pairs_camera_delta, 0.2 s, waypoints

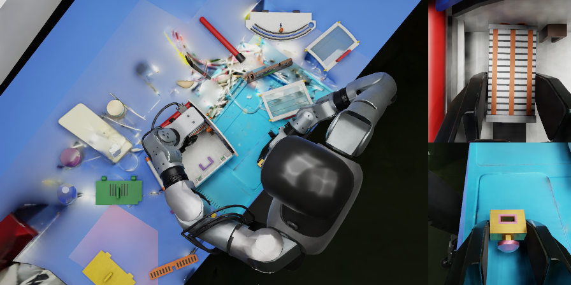R 137 57 1206, -59 71 38, -73 -67 13, 28. L -65 -30 1198, 40 -17 90, 63 76 -13, 38. Camera 1206, 0 -18 -98

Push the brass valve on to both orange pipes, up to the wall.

R: position x=+4 y=-4 z=-9 rotation rx=-0.4 ry=+0.1 rz=+0.5 grip=-28 | L: position x=+1 y=+0 z=+0 rotation rx=+0.3 ry=+0.5 rz=+0.3 grip=-38
